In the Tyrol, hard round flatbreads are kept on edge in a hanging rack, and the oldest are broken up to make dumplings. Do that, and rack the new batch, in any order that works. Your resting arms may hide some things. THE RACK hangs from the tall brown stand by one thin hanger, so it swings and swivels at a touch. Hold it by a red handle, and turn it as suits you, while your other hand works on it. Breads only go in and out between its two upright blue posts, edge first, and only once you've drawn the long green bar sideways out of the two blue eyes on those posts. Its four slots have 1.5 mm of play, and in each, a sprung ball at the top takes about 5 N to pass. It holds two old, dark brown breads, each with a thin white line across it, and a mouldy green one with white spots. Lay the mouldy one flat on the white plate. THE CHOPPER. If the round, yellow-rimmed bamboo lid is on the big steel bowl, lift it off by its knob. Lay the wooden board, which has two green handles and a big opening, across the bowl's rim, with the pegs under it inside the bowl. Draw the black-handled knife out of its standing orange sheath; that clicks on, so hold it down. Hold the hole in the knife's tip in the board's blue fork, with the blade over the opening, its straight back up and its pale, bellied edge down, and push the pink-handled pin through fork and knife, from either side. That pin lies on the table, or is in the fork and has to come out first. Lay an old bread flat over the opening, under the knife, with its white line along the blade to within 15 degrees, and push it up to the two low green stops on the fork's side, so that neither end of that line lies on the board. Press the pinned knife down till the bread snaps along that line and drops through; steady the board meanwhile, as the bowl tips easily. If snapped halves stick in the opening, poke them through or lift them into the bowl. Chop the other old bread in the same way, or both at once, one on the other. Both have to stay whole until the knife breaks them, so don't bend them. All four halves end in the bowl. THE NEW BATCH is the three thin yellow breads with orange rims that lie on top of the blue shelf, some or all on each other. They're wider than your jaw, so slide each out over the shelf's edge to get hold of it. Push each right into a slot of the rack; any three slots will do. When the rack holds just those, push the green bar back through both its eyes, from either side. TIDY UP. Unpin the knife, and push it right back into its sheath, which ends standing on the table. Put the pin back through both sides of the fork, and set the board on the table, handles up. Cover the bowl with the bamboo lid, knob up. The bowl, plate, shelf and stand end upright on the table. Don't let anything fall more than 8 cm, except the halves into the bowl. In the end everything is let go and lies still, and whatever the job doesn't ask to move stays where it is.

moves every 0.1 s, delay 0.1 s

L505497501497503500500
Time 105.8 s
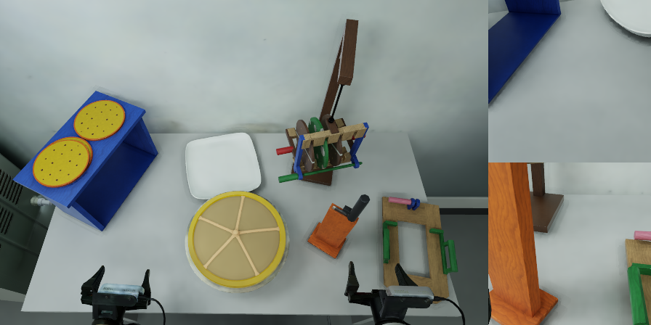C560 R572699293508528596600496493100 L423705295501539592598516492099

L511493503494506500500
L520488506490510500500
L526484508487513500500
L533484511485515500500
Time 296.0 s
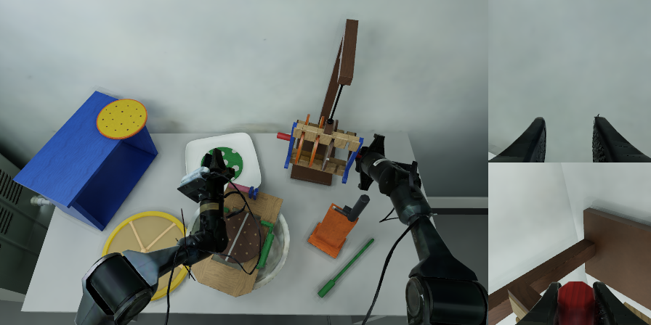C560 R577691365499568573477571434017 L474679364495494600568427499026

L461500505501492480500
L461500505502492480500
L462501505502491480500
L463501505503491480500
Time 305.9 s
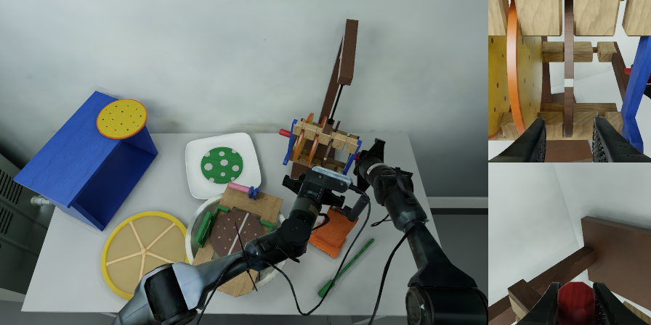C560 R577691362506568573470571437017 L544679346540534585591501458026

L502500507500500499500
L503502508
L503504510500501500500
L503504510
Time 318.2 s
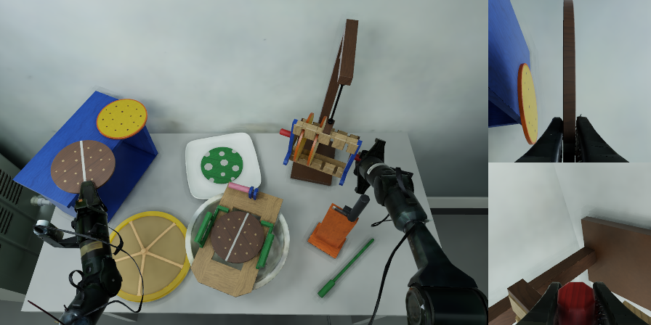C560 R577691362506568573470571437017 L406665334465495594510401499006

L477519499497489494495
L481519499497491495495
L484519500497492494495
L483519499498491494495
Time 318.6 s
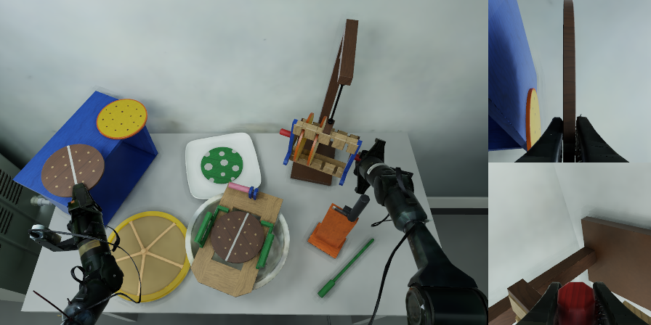C560 R577691362506568573470571437017 L403667334459496591507400499006

L484519499498491494495
L485519499498492495495
L485519499497492495495
L487519499497493495495
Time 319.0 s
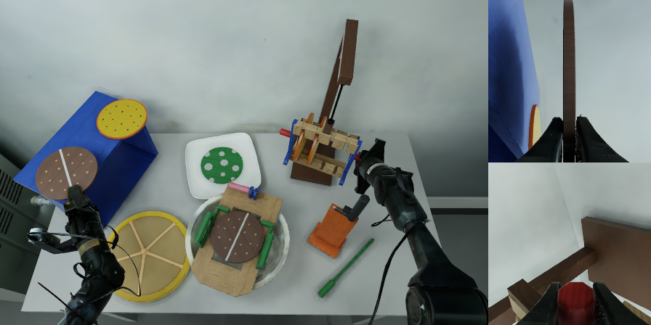C560 R577691362506568573470571437017 L399668334453496588503400497006

L489517499497494496495
L492515499497496497495
L494514500496497498495
L494514500496497498495
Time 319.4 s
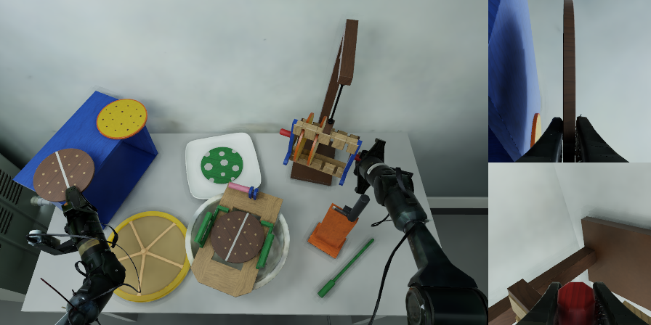C560 R577691362506568573470571437017 L398669334451497587502400497006

L494514500496497498495
L494514500496497498495
L495512500497498498495
L497508499
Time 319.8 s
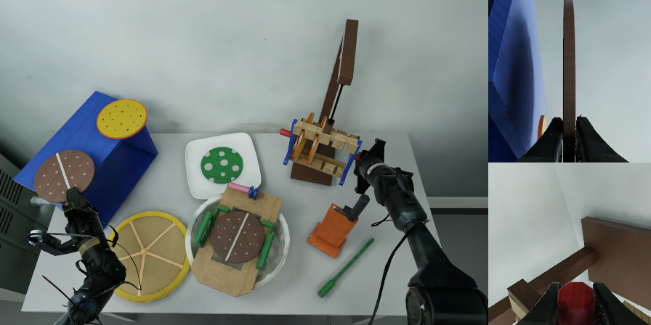C560 R577691362506568573470571437017 L397671334450499586500400499006

L498505499
L498504499
L499503499
L500502499
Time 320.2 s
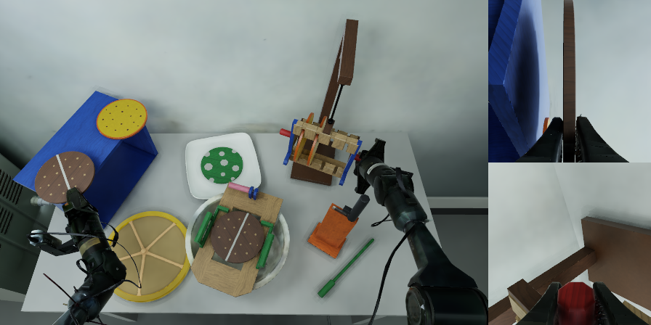C560 R577691362506568573470571437017 L397672334449500586500400500006

hold
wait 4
L502505499
L503509498499500501495
L502509498
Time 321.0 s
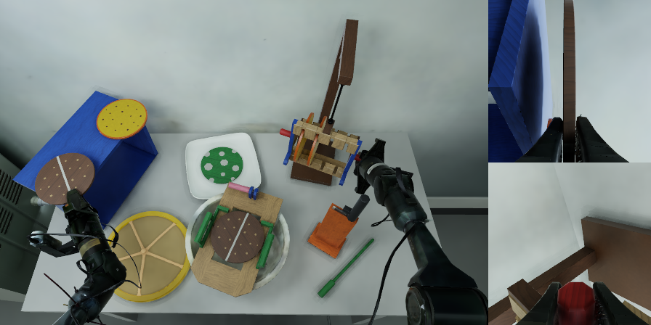C560 R577691362506568573470571437017 L397674333449501586500400501006

L502508499
L502507500
L502506500
L502506501
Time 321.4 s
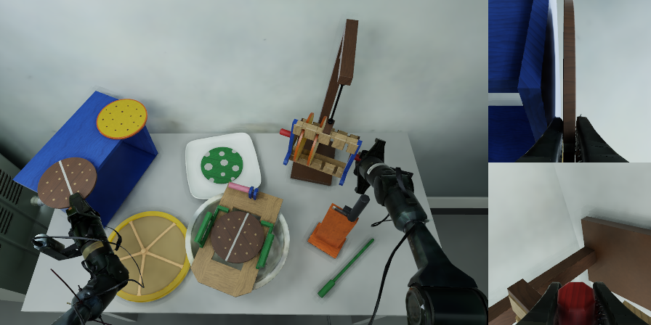C560 R577691362506568573470571437017 L397677333448502585500400502006

L503506501
L503505501
L503501502
L503499502
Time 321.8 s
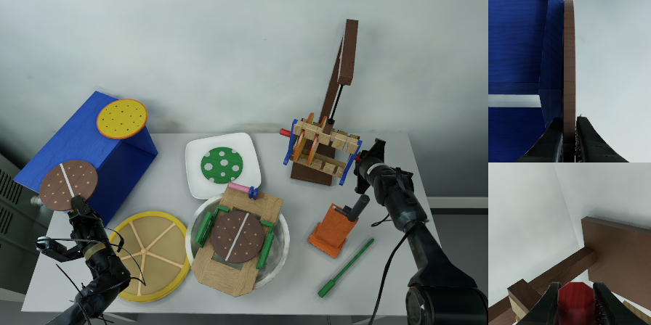C560 R577691362506568573470571437017 L397679333448502585500400502006

L503499502
L503499502
L503499502
L503499501
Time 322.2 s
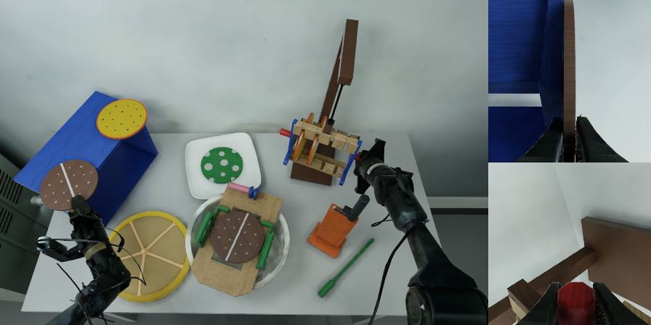C560 R577691362506568573470571437017 L397679333448501585500400501006

L502499501
hold
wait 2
L500500500500500501519
L500500500500500500519
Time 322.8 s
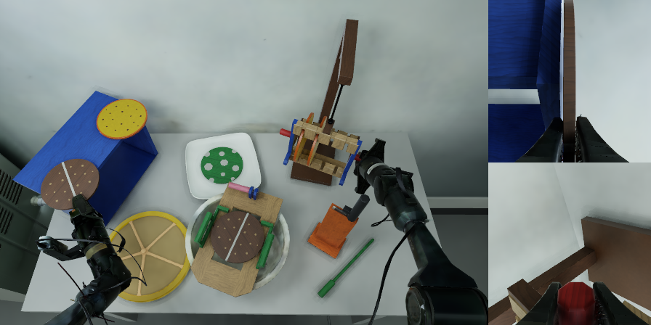C560 R577691362506568573470571437017 L397679333449500586501400501010

L500500500500500500513
hold
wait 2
L507502489
L514501478
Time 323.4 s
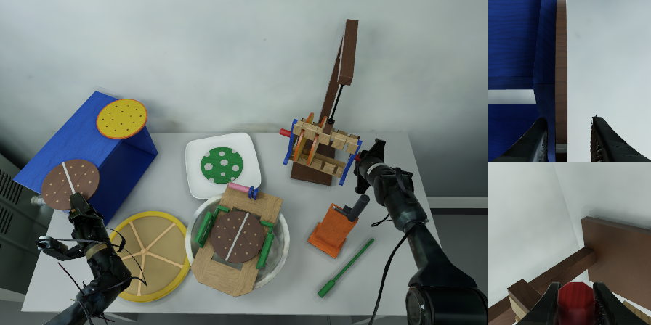C560 R577691362506568573470571437017 L399679333450500587501400501023

L522499479499500499500
L525497486498500498500
L525497506
L523496522499500498500
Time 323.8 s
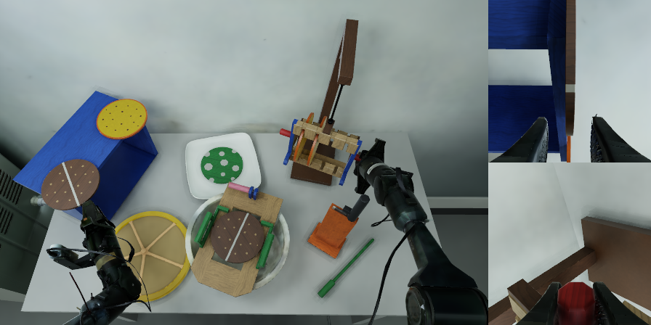C560 R577691362506568573470571437017 L408679329452504588499400504023

L522495533
L515497525
L513498526
L513499530
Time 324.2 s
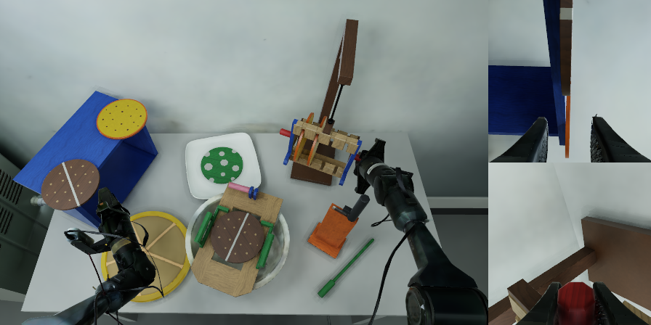C560 R577691362506568573470571437017 L414679338453504588498400504023

L516498537500499500500
L511498527
L510498528500500501500
L511500533
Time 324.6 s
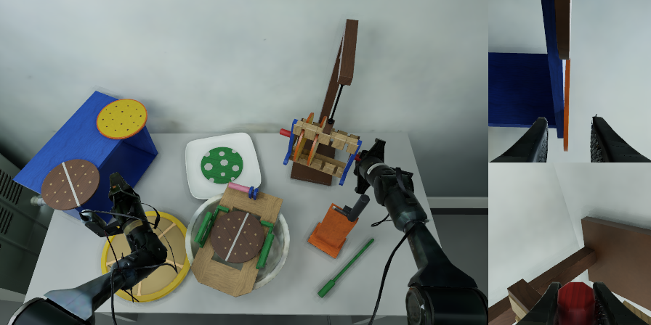C560 R577691362506568573470571437017 L419678348453504588498400503023

L514500540501500501500
L510500529
L508499530
L506498533
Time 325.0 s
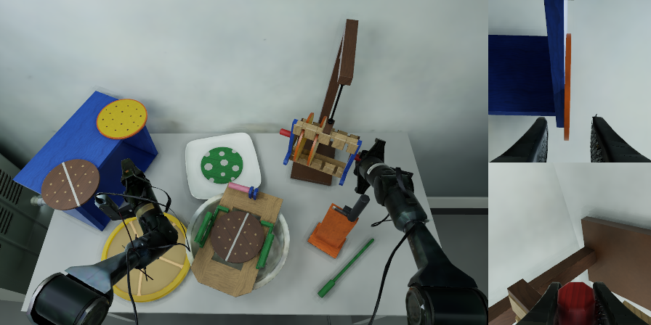C560 R577691362506568573470571437017 L424679358453502588499400502023

L507498537501500501500
L506499531
L503499526
L501499522
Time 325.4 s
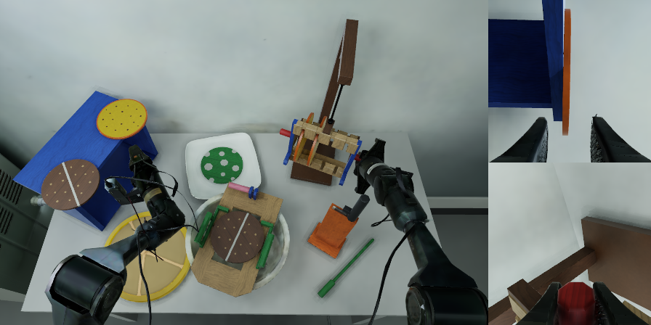C560 R577691362506568573470571437017 L427679368453501588499400501023

L499498520
L499499517
L499499514500501501500
L499498512
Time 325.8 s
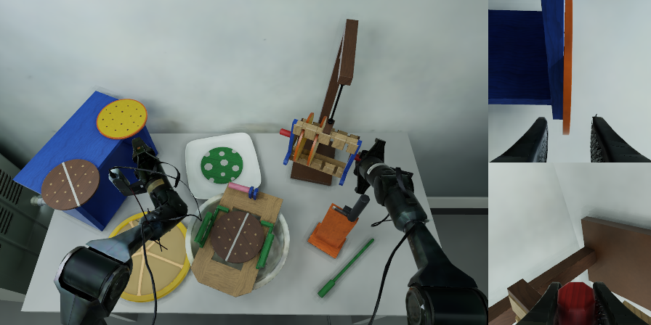C560 R577691362506568573470571437017 L428679373453501588499400501023

L499498512
L498498512
L498498512
L498498508
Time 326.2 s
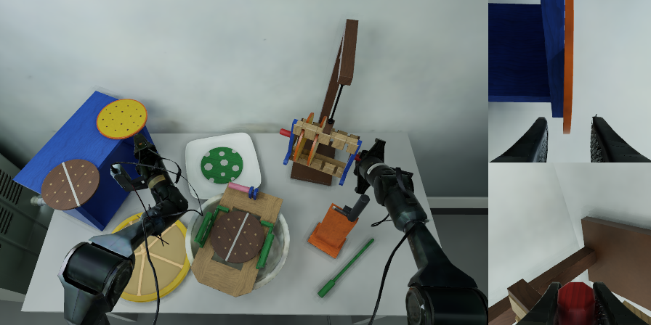C560 R577691362506568573470571437017 L428679376454501589500400500023

L498498505
L498498503
L497498503
L498498503
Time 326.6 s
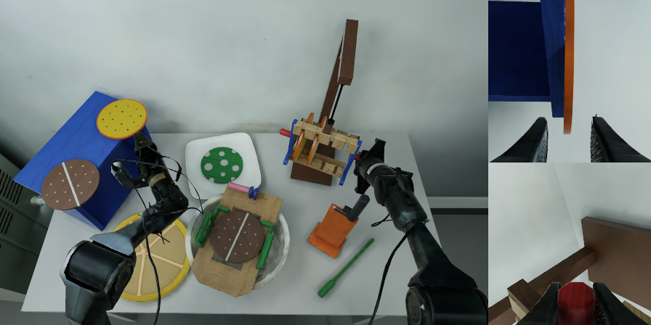C560 R577691362506568573470571437017 L428679377454501589500400501023

L498499502
hold
hold
hold
